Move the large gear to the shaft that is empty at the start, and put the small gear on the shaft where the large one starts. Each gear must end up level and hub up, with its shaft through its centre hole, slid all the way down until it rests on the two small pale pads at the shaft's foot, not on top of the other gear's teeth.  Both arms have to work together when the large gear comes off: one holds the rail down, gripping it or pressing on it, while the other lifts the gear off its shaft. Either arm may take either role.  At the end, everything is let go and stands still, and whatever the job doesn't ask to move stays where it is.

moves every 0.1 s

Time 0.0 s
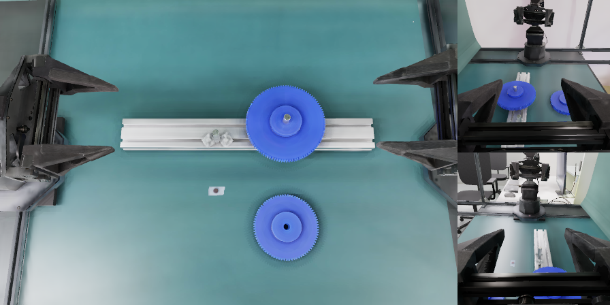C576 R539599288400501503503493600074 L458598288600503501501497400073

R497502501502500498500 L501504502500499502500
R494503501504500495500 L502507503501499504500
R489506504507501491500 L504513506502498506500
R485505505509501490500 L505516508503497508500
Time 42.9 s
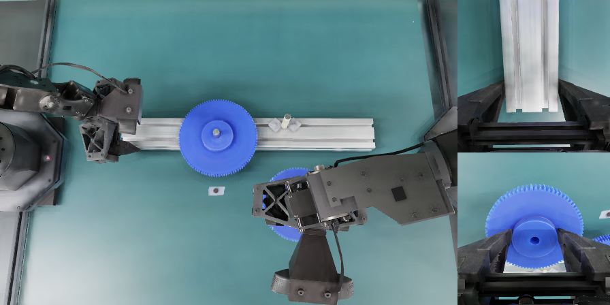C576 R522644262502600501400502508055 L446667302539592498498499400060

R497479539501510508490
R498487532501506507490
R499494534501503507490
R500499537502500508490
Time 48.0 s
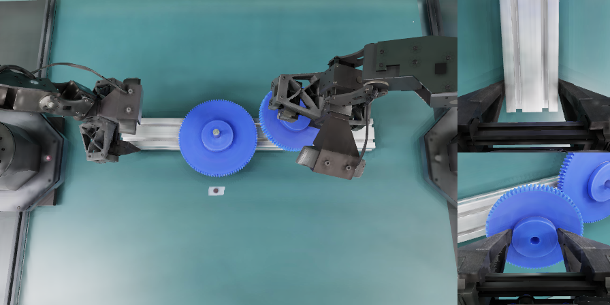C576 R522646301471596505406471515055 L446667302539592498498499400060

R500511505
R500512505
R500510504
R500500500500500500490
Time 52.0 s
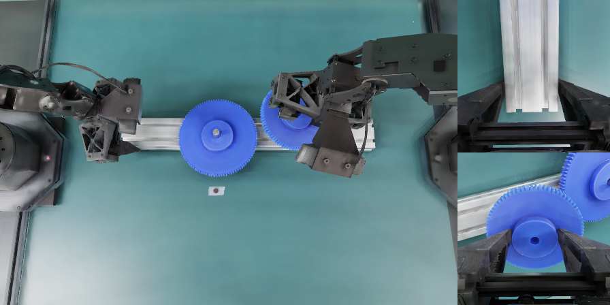C576 R522645302473596505405472516055 L446667302539592498498499400060

R493498505
R492499505
R490500506
R488502506
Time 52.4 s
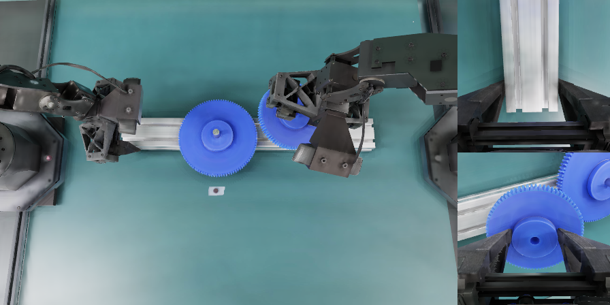C576 R521645302473596505405472516055 L446667302539592498498499400060

R490501506
R492503505
R495505506
R495506505
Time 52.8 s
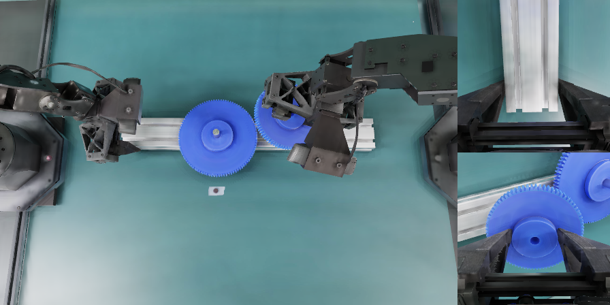C576 R520646302472596505405472516055 L446667302539592498498499400060

R497508504
R498510504
R500500500
R500500500
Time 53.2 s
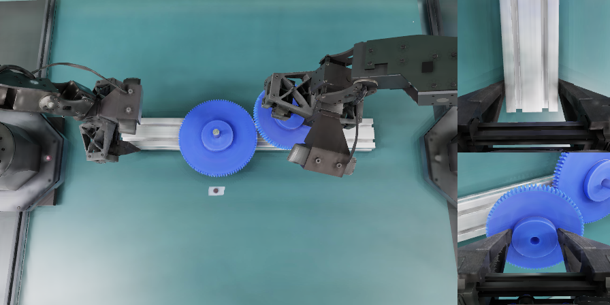C576 R519646302471596506406471516055 L446667302539592498498499400060

R501502501
hold
R500502503
R499503505
R497503505
R496504506
R495504506
R494505505
R493504506
R492504506
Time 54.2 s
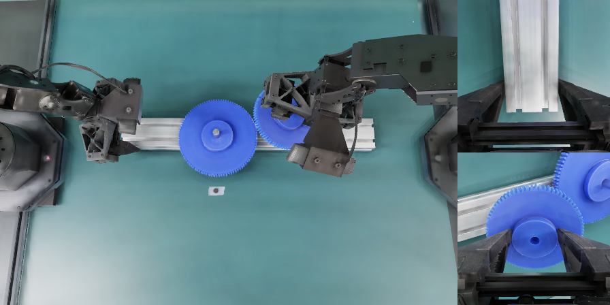C576 R519646302472596505405471516055 L446667302539592498498499400060

R492504506
R492503506
R493503506500500498490
R493503506500500497490
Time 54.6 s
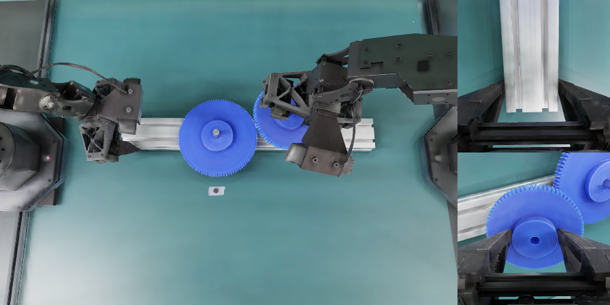C576 R519646302473596505405473516055 L446667302539592498498499400060

R494502505500500496490
R495503505500500496490
R495502505
R497503504
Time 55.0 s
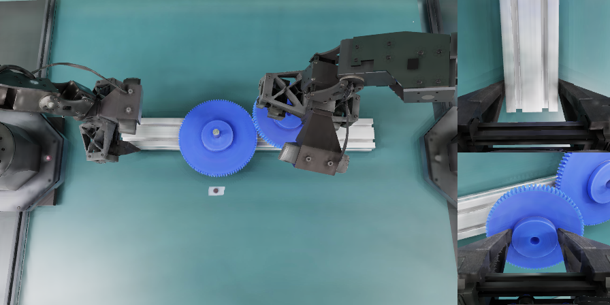C576 R519646302478597504404478516055 L446667302539592498498499400060

R496502505
R496502505
R500500500
R500500500
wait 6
R501497501500500502490
R501494500500500504490
R501493501500500504490
R503492501500500504490
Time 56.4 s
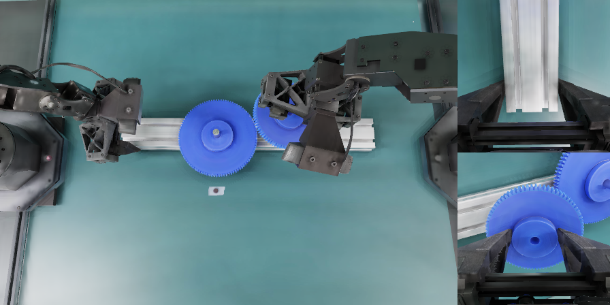C576 R519646302476597505404475516055 L446667302539592498498499400060

R505493501500500504490
R505494502500500504490
R506498502
R506501503
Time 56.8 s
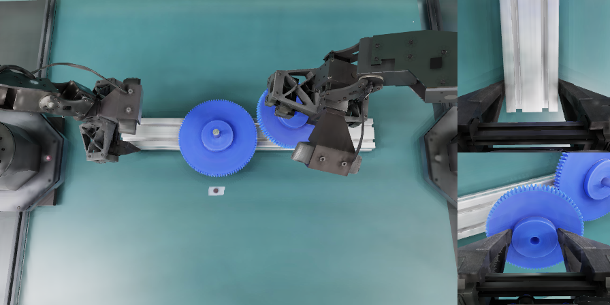C576 R521644302472596505405472516055 L446667302539592498498499400060

R504504503
R502506502
R501506502
R500507502
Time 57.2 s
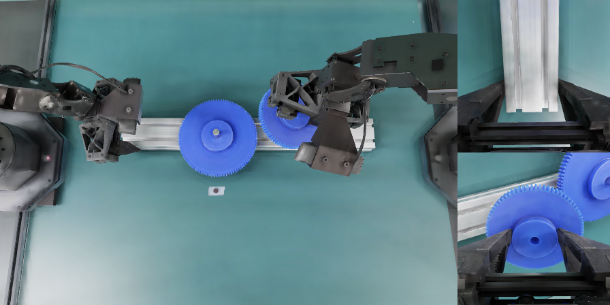C576 R521646302471596505406471516055 L446667302539592498498499400060

R500509501
R501510501
R501511501
R501511501
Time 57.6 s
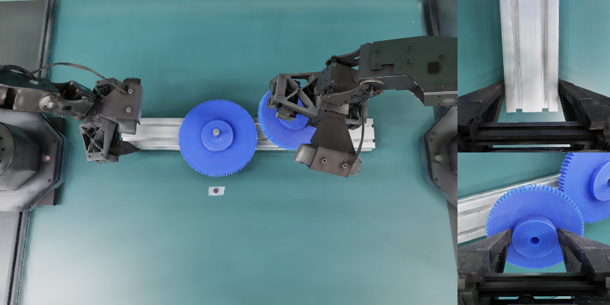C576 R521647302471596505406470516055 L446667302539592498498499400060

R501510501
R500500500500500500490
R500500500
hold
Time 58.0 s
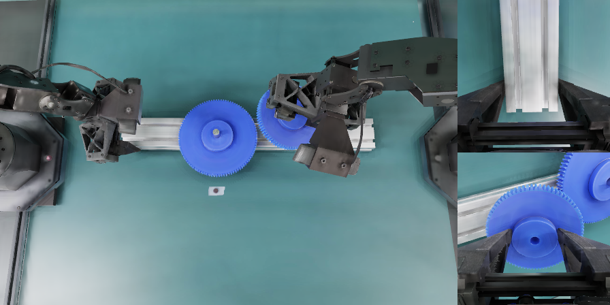C576 R521648302470595506406469516055 L446667302539592498498499400060

hold
R499500500
R497501500500499498490
R495503501
R494505501
R493506502
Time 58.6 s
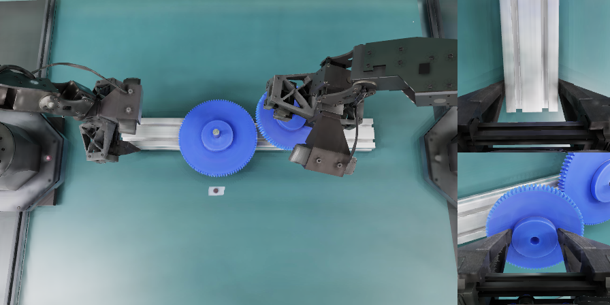C576 R520649302472596505405472516055 L446667302539592498498499400060

R492506501
R491506502
R489504502
R489503502
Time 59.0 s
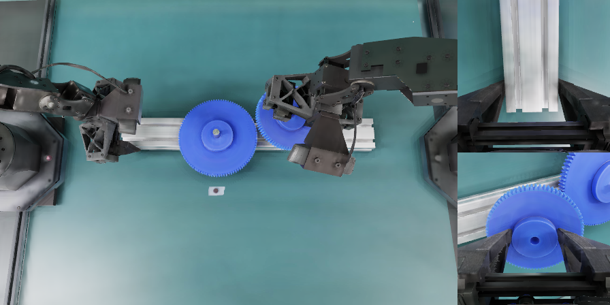C576 R520649302473596505405473516055 L446667302539592498498499400060

R488501502
R490501503500500500490
R490500502500500499490
R492499502500499498490
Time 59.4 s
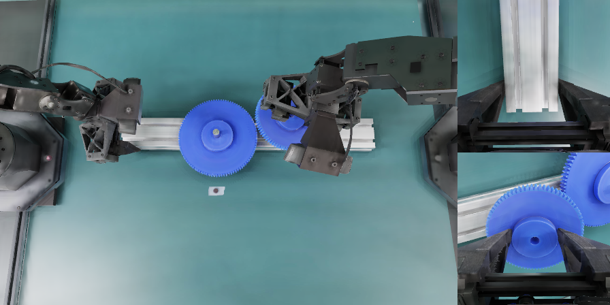C576 R520649302477597504404476516055 L446667302539592498498499400060

R494498501500499498490
R495498501
R495499501
R495500501
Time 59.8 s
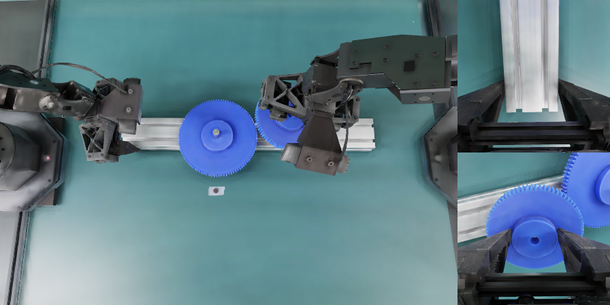C576 R520649302479598504404478516055 L446667302539592498498499400060

R495502501
R500500500500500500490
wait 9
R500501500499500496490
R501504500499499491490
R501505500498499488490
R500506500498499487490
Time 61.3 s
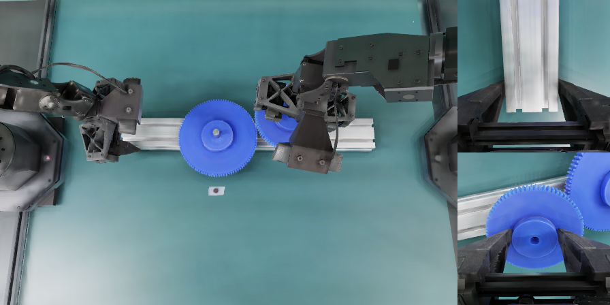C576 R520650302486599503402486516055 L446667302539592498498499400060

R501506500497499487490
R502507499497499486490
R502510499498500490490
R502515500499500495490
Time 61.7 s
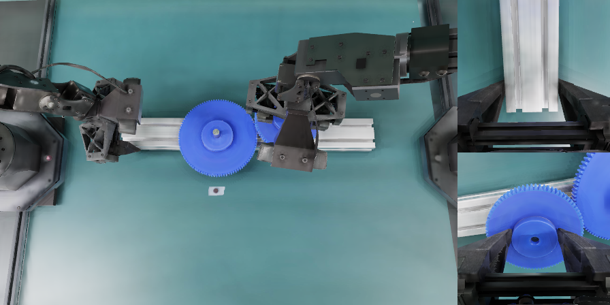C576 R520652303500600501401500515055 L446667302539592498498499400060

R503517499
R502517500
R503514499
R503513500
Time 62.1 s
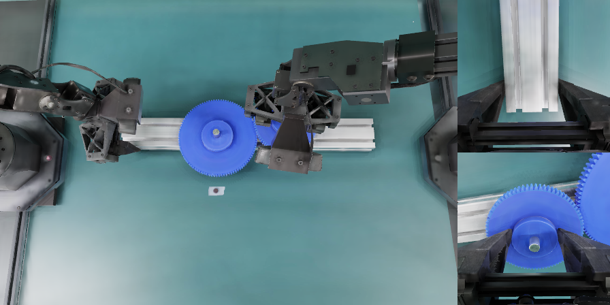C576 R519657303500600501401500515055 L446667302539592498498499400060

R503513499
R503513499
R504514499
R504515499
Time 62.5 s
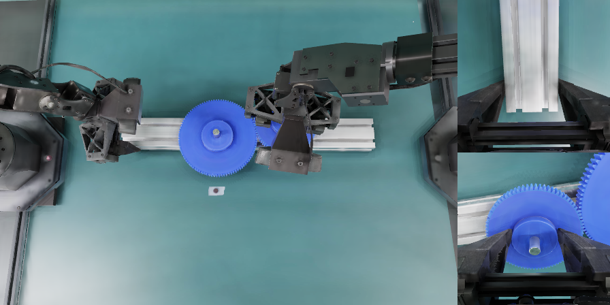C576 R519658303500600501401500515055 L446667302539592498498499400060

R504513499
R504513499
R504510499
R504507499
R504505500
R500500500500500500490
R500500500
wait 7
R500500500500500500520 L500501500499500500514
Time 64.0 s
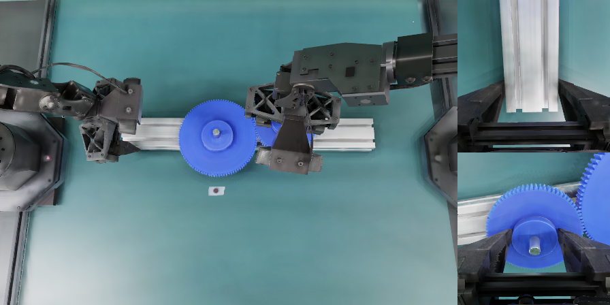C576 R519658303500600501401500515056 L446667302539592498499499400061

R500501500500500500520 L500501499499501500514
R500500500500500500517 L500500500499500500512
hold
hold
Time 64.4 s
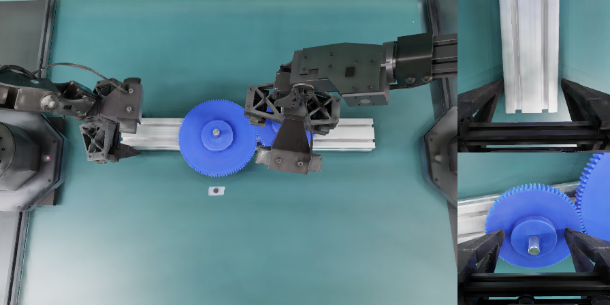C576 R519658303500600501401499515073 L446667302539592498499498400073

hold
hold
R501487500 L500483500
R501473500 L500467500
R499460500 L501454501
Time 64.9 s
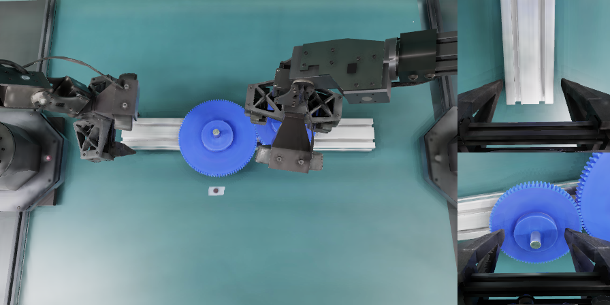C576 R520654303502600501401501515073 L445661302538593497499497400073

R499456499 L499451502
R508455498 L491444499
R516455497 L486438498
R526461496 L489456499
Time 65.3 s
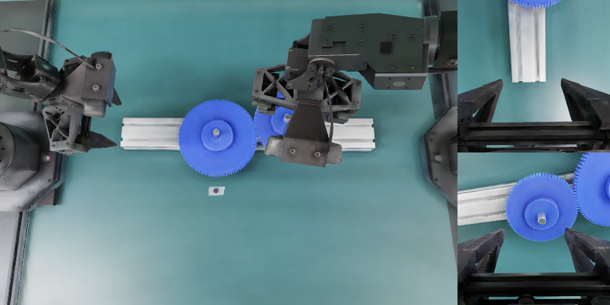C576 R523639302501600501401501515073 L442643301538592497498497400073

R530469496 L496478501
R532479495 L501492502
R524488496 L503495502
R521491497 L504495502
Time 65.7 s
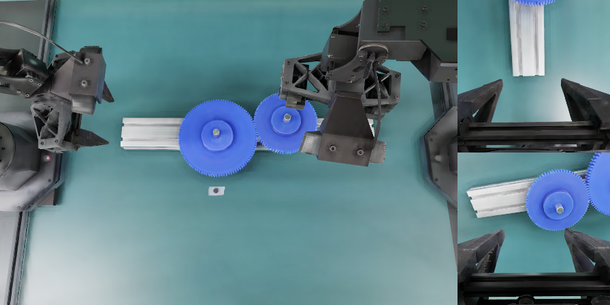C576 R532631301499600501401499515073 L440641301538593497498498400073

R520492497 L504495502
R519492497 L504495502
R517494498 L504495502
R514497498 L504495502
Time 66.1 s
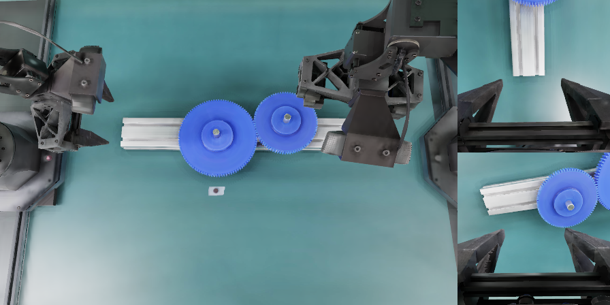C576 R537628300499600501401499515073 L440641301538593497498498400073

R513498499 L504495502
R511498499 L504495502
R510499499 L504495502
R510499499 L504495501
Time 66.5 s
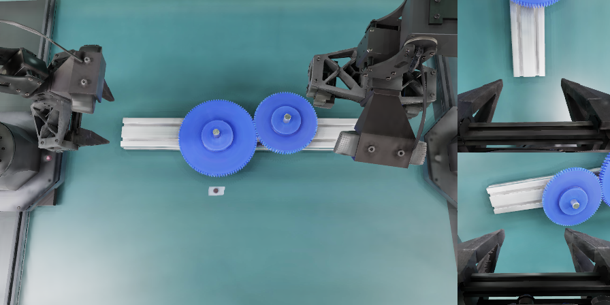C576 R540627299499600501401499515073 L441640301538592497498498400073

R510499499 L503497501
R507500500 L502498501
R505501500 L502498500
R504503500 L502498500
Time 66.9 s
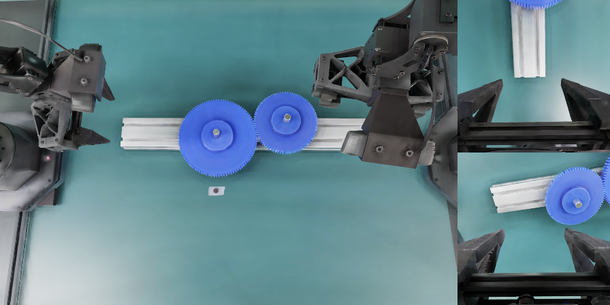C576 R541626299499600501401499515073 L441640301538592498498498400073

R503503500 L502498500
R503503500
R503502500
R502502500
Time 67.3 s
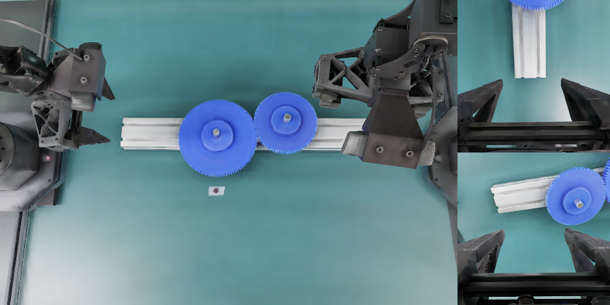C576 R541626299499600501401499515073 L441640301539592498499498400073

R502502500
R502502501
R502502501
R502502500
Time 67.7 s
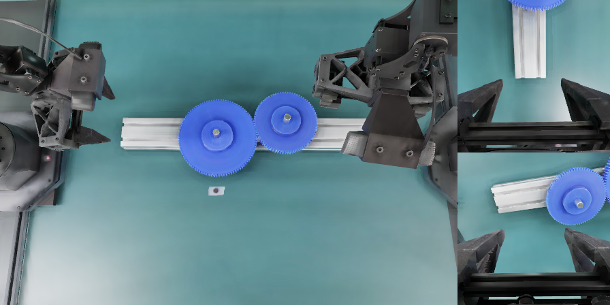C576 R541626299499600501401499515073 L442640301539592498499498400073

R501502501
R501501501
R502501501
R502502500
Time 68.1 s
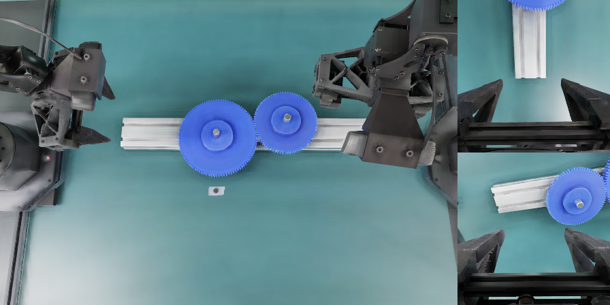C576 R541626299499600501401499515073 L442639301539592498499498400073

R501502501
R501502501
R501502500
R501501501
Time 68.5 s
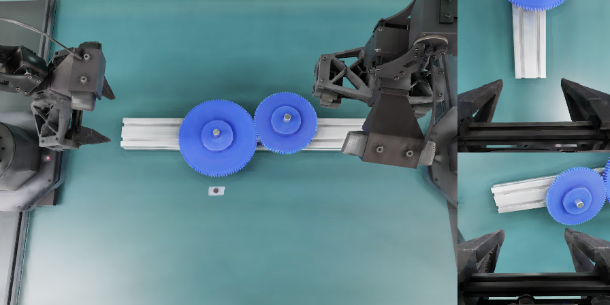C576 R541626299499600501401499515073 L442639301539592498499498400073

R502502501
R501501501
R502502501
R502501500
R502502500
R501502500
R501502501
R501502500
hold
R501502500
R502502500
R501502500
done
